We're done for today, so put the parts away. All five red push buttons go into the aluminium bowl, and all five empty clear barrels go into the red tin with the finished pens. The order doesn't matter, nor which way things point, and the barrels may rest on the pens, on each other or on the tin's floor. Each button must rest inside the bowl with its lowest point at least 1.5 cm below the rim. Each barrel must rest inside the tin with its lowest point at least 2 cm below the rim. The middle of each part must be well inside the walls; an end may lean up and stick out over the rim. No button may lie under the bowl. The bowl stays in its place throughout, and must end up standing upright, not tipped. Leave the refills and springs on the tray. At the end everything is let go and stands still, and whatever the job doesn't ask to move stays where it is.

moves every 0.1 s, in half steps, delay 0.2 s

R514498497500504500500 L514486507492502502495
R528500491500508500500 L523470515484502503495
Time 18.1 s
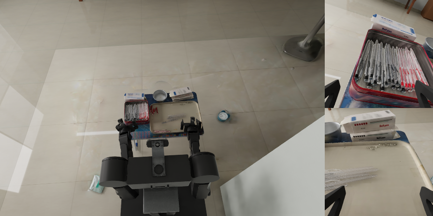C558 R544811420495537593600503504099e560807300 L431806417496534594595471515099e436808297

R533496490502508498500 L546458534484502503481
R535494488502510498500 L567452550486504501484e509500587
R533500484498510498500 L579470550482506501492e505494588
R523502487 L550480533490506505500
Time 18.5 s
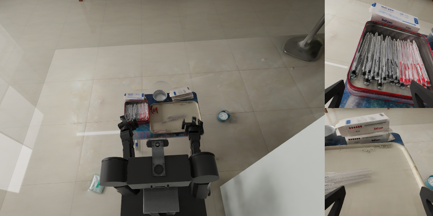C558 R547810420499535594600503500099e560807299 L436806419495548587595476519082e437809303

R527498487500506498500 L544492532488504501483
R539498484500510498500 L552504533480502503483
R549500479500512498500 L579494550480506501490e511482591
R535500482500508498500 L562488539486504499500e494484576
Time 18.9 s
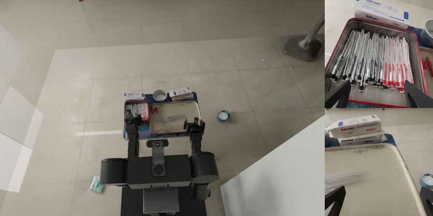C558 R552809418504535594600503495099e560807298 L445804425495559581596482519065e438808315

R533500484500510498500 L554494537486506505483
R539496484500512498500 L546504534478502507483
R547496482500512498500 L566500546476506505491e513468589
R535498484500508498500 L564490539486506499500e504470574
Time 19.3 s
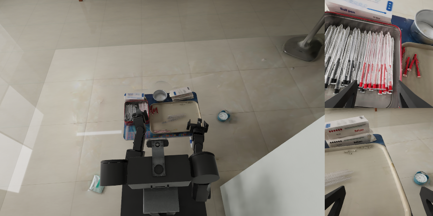C558 R559808416511534593599502488099e560806295 L456805431496569572597486520047e441805329

R535500484500510498500 L554496537486506503484
R541498482500512498500 L556508535478504505484
R549496481500512498500 L570504544476504505491
R535498484500508498500 L560492535486504501500e512458571
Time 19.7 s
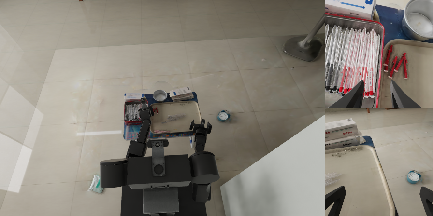C558 R565807414518533593598502481099e560806294 L466806437496579562598490519030e443799342

R537498482500510498500 L549512529480504503490e503456566
R543496482500512498500 L535532526474506509490
R545496480500512498500 L530534530474502509494
R527498487500506498500 L529514516484502501500
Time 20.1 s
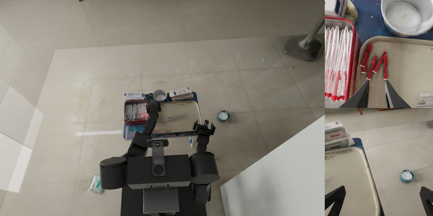C558 R572807412524532592596502474099e560806292 L478807443496587550598495517018e447792355

R523498487500504498500 L524516507490502497500e495476528
R525498487500506498500 L508524504494500500500e481482523
R529498487500506498500 L491522510497502510500
R523500489500504498500 L488518507496500504500
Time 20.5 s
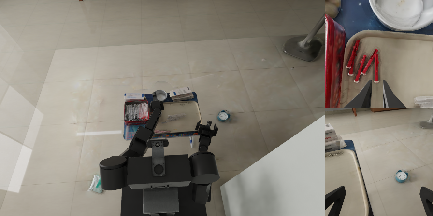C558 R576806411529531591595502469099e560806291 L484813445497592539599496516015e449787361

R521500489 L496514506
R519500489498504498500 L496508508498498502500e485482519
R519500489 L498508508496498500500e483480523
R517498491500504498500 L489504513500502506500
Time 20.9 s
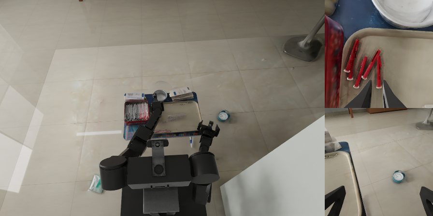C558 R579805410532530590594501466099e560806291 L483818445496593537599498516015e448786363

R518500491 L491508510
R515502491 L494506504
R510502493 L496500504e487486513
R508502492 L498496504e487486515
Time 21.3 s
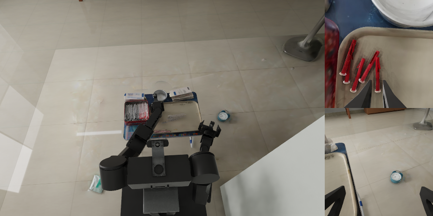C558 R581805409534530589593501464099e560806291 L483820446495593535599500515015e446784365

R508502492 L487490509502500506500
R508502492 L489488511
R508502494 L493490510
R506502496 L496494506
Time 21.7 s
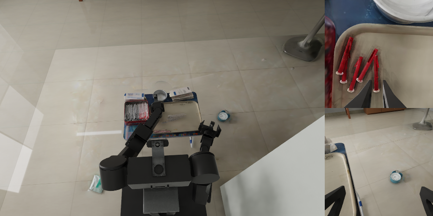C558 R582805409534530589593501464099e560806291 L484821446495594534599499515015e445783366

R502500498 L496496502
hold
hold
hold
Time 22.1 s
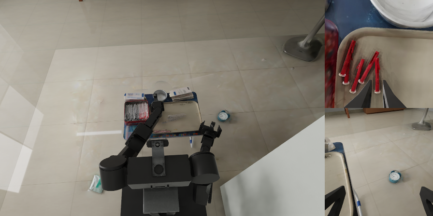C558 R583805408534530589593500464099e561805290 L483820446495594535599500515015e445782367

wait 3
L502506498
L502512496
L504512494
L504518492e490496503
L504522492e488494505
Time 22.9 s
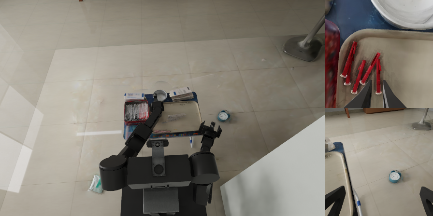C558 R583805408534530589593501464099e561805290 L483820447494593536599500515015e444782367

L496516496
L494504502
hold
hold
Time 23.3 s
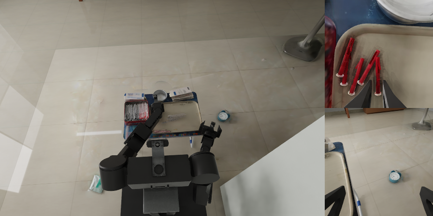C558 R583805408534530589593501464099e561805290 L483822446494593535599501515015e443781367

L502504498
L502504498
L502504498
hold
hold
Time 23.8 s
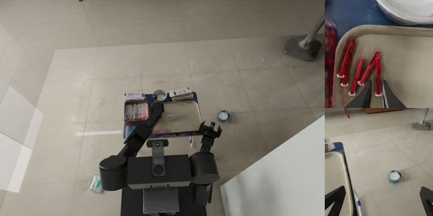C558 R583805408534530589593501464099e561805290 L483822446494593535599501515015e443781367

hold
L502508498
L502516498
L504518496
L504522494
L504520496e496496504
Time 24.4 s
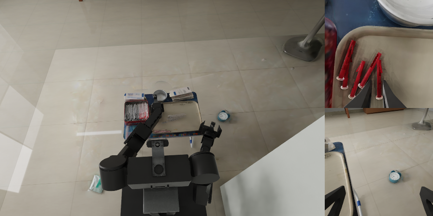C558 R583805408534530589593501464099e561805290 L482824446493593536599501516015e443781368

L506520494e494494506
L502516496
L498516494
L496516494
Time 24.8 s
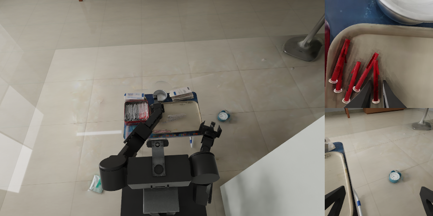C558 R583805408534530589593501464099e561805290 L484825447495593536599499516015e443780368

L496516492
L496516492
L496514494
L496514494
L496514494
L496514494
L496510494498500502494
L496506494498500502494
L498506494498502502495
L500506494
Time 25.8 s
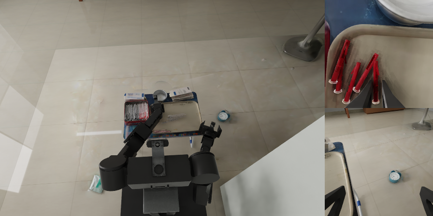C558 R583805408534530589593501464099e561805290 L483825447494593536599500516010e443780368

L498506494498500500493
L498506494498500500494e488492507
L498490496e483486513
L496474496
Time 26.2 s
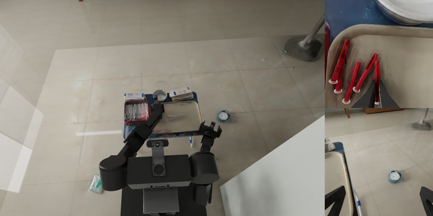C558 R583805408534530589593501464099e561805290 L484825447495593536599499516005e442780369

L500444500
L500418506
L499432514508502500496
L501464512508502500496e489484513
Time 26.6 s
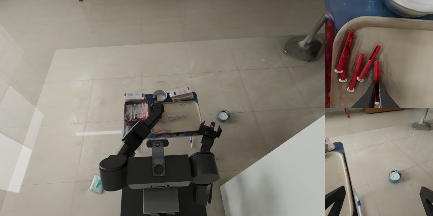C558 R583805408534530589593501464099e561805290 L483821444494595531599501516005e440778371

L500494500e494494506
hold
L496496504
L498496504
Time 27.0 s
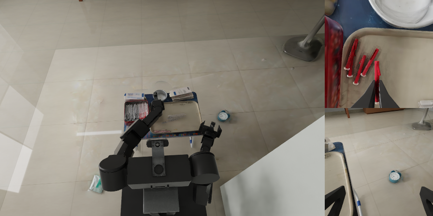C558 R583805408534530589593501464099e561805290 L483815445494594534599500516005e438775373

L498496502
L498496502
L500496502
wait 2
L503490518504506500496
L506482536508512500496
L509472555510514499496
L509474563510516499496
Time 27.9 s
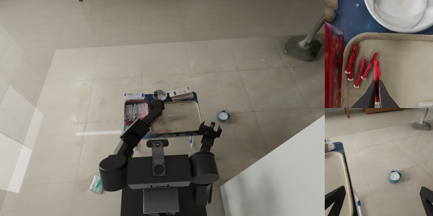C558 R583805408534530589593501464099e561805290 L484814448495592538599501512005e438774374

L507478556508514498496
L513484557510516497496
L521488561512520497496e513458527
L515494549506514496496e513460525
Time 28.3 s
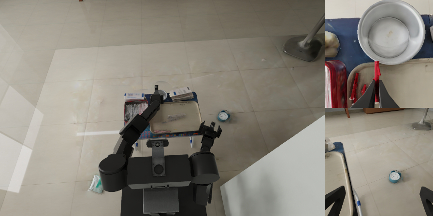C558 R583805408534530589593501464099e561805290 L484807461500588547600501499005e438768378

L508510546510514503496
L516532541510516501496
L515542521502512500496
L507540512498508500496
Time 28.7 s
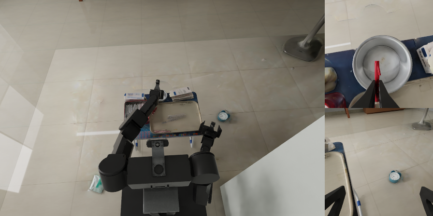C558 R583805408534530589593501464099e561805290 L486805473509582557599500485005e438761382

L507534510502506498496
L510534507500504498496
L514530501498504498496
L514524499498504498496
